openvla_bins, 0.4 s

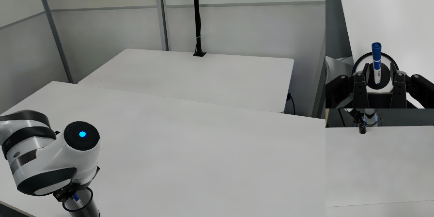R -257 246 812, -28 56 78, 65 -49 58, 40. Camera 735, -13 -83 -55

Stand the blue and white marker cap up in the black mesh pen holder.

132 107 106 127 128 128 171
